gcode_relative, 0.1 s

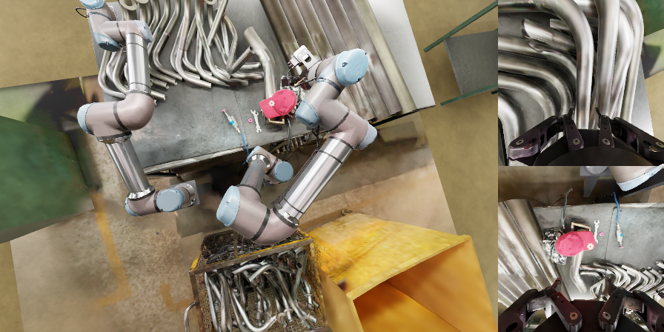R 374 -371 415, 48 -2 -87, 3 100 -1, 88. L 942 380 106, 27 6 -96, 41 89 17, 48. Camera 37 -23 992, 5 -12 -99, -24 -97 11

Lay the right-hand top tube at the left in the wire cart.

T2 G91 G1 X1.8 Y0.1 Z-5.0 A0.0 B0.0 C0.0 S43.8
